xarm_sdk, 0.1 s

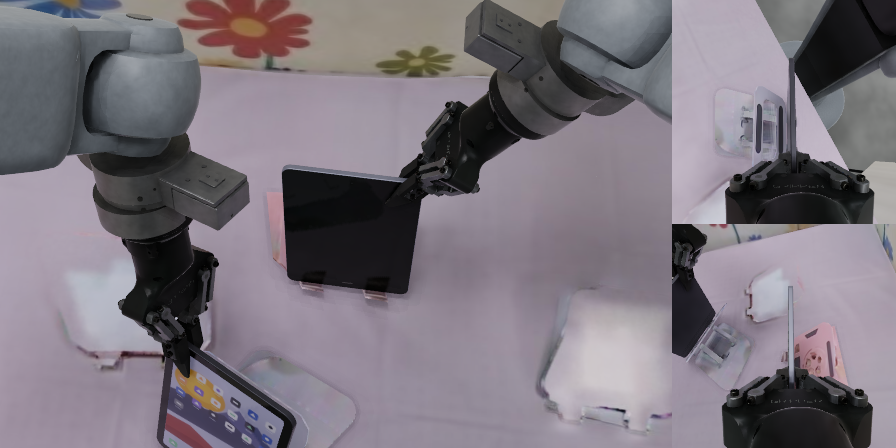R 518 -35 187, -12 55 -83, 98 -5 -17, 7. L 336 141 176, -43 -10 -90, -81 48 33, 7. Camera 95 -13 1017, 42 3 -90, 8 -100 0
right.set_servo_cartesian([518.2, -35.2, 186.9, -168.2, -32.2, 80.7])
right.set_gripper_position(62)
left.set_servo_cartesian([335.7, 140.8, 175.8, 159.6, -16.5, -114.5])
left.set_gripper_position(60)

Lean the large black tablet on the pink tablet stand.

right.set_servo_cartesian([518.2, -35.3, 186.6, -168.2, -32.3, 80.7])
right.set_gripper_position(176)
left.set_servo_cartesian([335.6, 140.9, 175.8, 159.6, -16.4, -114.5])
left.set_gripper_position(176)
